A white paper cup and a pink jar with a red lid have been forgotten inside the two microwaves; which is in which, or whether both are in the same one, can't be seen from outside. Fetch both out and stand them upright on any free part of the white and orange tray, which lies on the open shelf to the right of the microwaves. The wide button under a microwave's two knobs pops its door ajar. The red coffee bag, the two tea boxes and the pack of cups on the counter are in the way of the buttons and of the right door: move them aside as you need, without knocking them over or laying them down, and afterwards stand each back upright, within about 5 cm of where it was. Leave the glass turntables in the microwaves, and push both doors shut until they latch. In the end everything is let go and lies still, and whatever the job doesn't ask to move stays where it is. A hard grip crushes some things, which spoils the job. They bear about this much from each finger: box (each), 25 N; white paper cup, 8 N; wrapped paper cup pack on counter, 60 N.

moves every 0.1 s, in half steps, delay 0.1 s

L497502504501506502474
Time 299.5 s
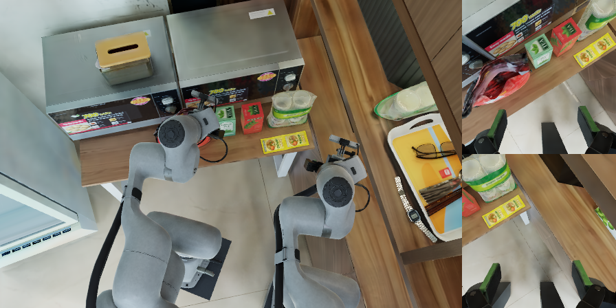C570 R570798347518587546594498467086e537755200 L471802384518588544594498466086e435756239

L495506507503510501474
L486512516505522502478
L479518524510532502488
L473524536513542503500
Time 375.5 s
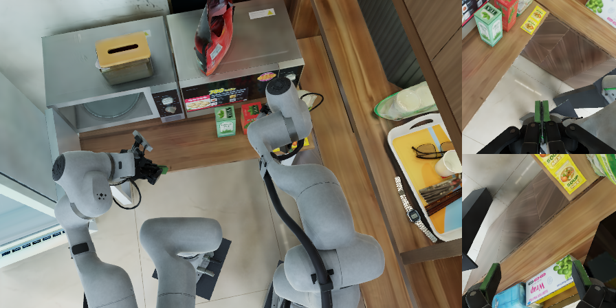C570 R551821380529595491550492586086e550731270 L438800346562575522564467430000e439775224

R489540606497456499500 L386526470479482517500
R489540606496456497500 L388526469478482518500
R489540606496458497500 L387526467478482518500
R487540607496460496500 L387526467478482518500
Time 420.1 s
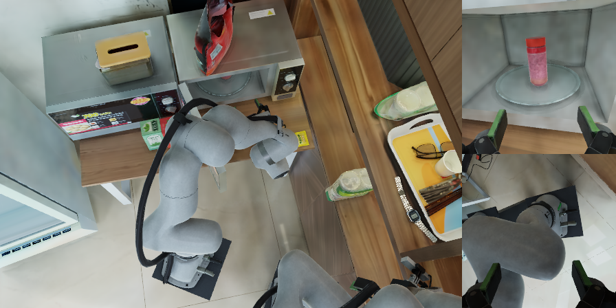C570 R582788251469594515576534445086e510774199 L506863439461507592592500539085e470758355

L492502515500500500485
L482504536500500500488
L471508553
L459514570
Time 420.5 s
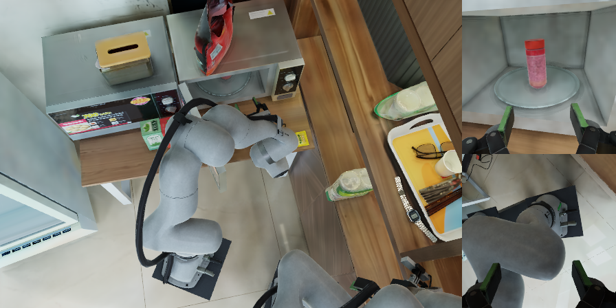C570 R582788251469594515576534445086e510774199 L505862441461506592592499539070e469758356

L454522582e461522529
L454524586e457526531
L455526588494500501500
L458526586492500502500
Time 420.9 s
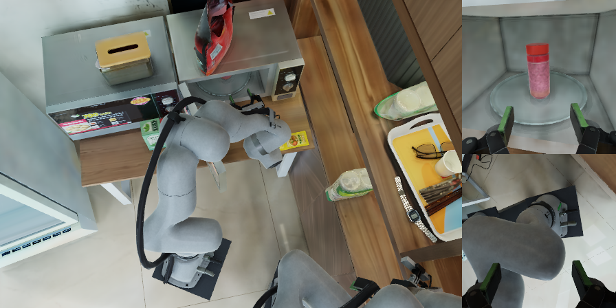C570 R582788251469594515576534445086e510774199 L499863451461505592592498539070e465761359

L465522578493502504500
L476520564493502504500
L482516554493502504500
L487514545493502504500
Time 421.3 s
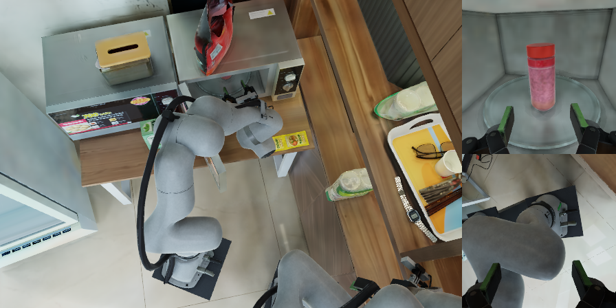C570 R582788251469594515576534445086e510774199 L494865461460505592592498540070e461764362

L489512539493502504500e477514512
L489512535492502502500e476512510
L488512530492502502500
L490512525492502502500
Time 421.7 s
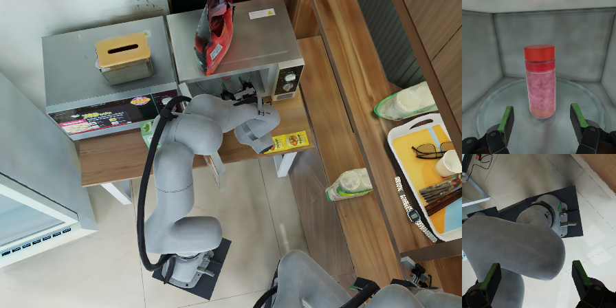C570 R582788251469594515576534445086e510774199 L492865466460504592592498540070e460766363

L494510523492502502500
L496508522492502502500
L496508522492502502500
L496508520492502502500
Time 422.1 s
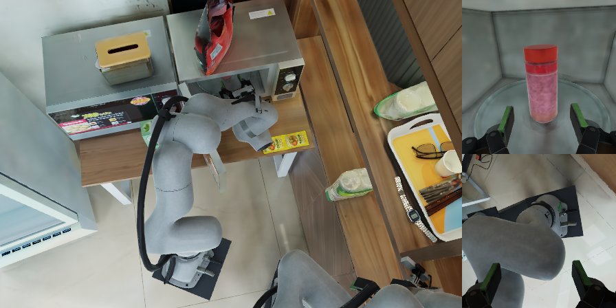C570 R582788251469594515576534445086e510774199 L491865469460505592592498540070e458767364

L496510515492502502500e482506505
L498510510493502504500e482506505
L499510507493502504500
L499508507493502504500
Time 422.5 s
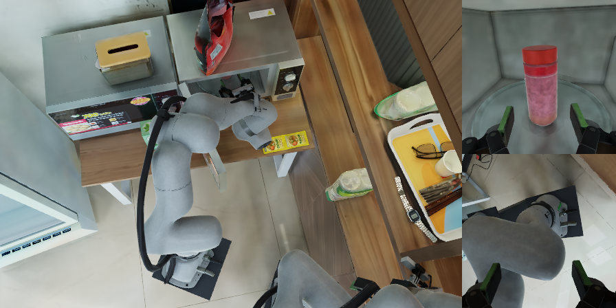C570 R582788251469594515576534445086e510774199 L490865470460505592592498540070e457767365

L499506507493502504500
L498504505494502501500
L500504504
hold
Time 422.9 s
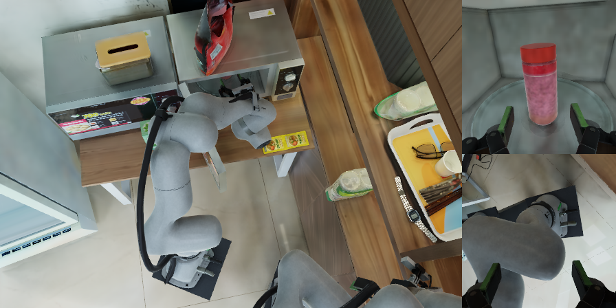C570 R582788251469594515576534445086e510774199 L490866471461507592592500539070e456768365

hold
hold
hold
hold
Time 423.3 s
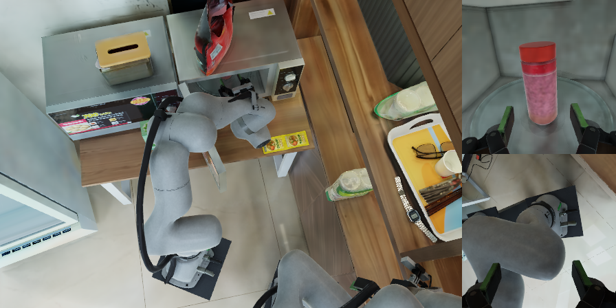C570 R582788251469594515576534445086e510774199 L490866471461508592592500539070e456768365

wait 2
L497500504
L496500509
L488500522
L484500535
L477502547
L472504555
L474506556
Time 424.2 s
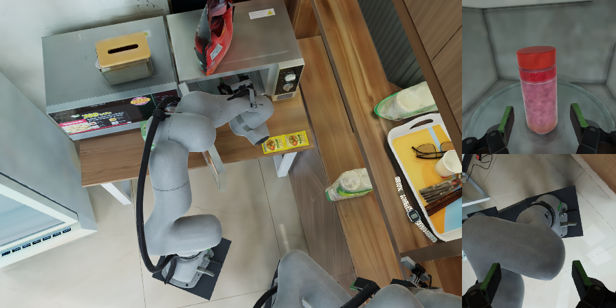C570 R582788251469594515576534445086e510774199 L489866476461508592592500539070e455768365

L475508553
L481508543
L488508533
L493506521
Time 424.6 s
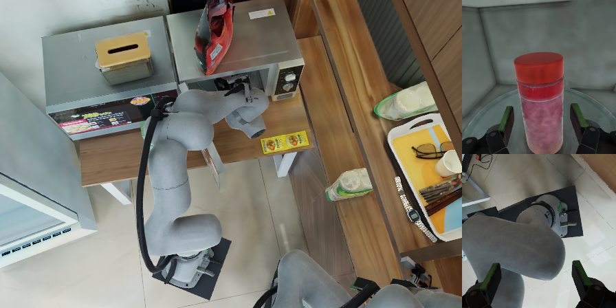C570 R582788251469594515576534445086e510774199 L485866482461508592592500539070e453770367

L497506513
L499504507
L498504505
L498504505501500502460
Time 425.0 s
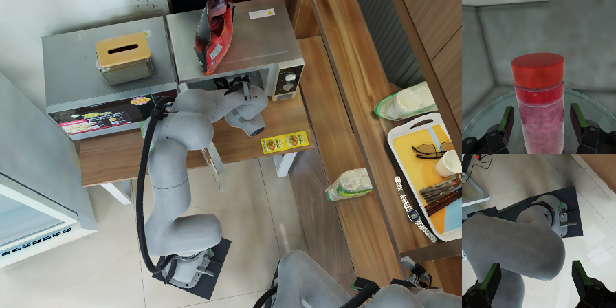C570 R582788251469594515576534445086e510774199 L485866484461508592592500539070e453771367

L497504504501500502460
L499502503501500502460
L503500501500500500460
L504500500500500500460
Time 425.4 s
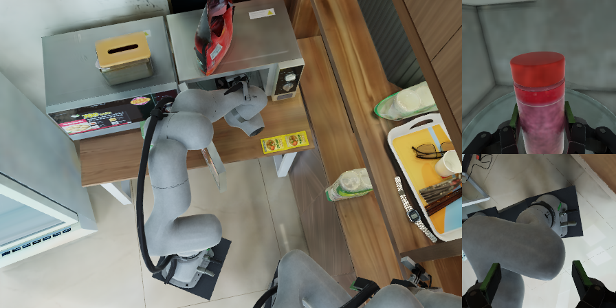C570 R582788251469594515576534445086e510774199 L484866484461508592592500539050e453772368

L504500500500500500460
L502500499500500500460
hold
hold
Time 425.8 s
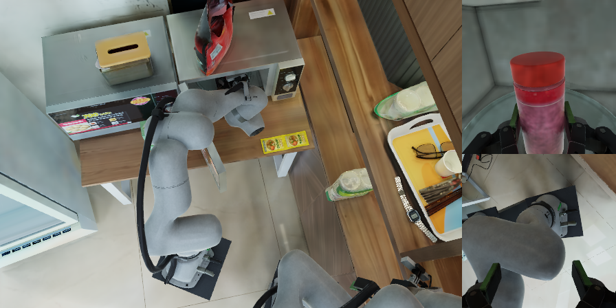C570 R582788251469594515576534445086e510774199 L485866485461507592592500539050e453772368

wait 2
L501496497
L501490497
L506484486
L510476475
L518472451
L524466427
L526460409
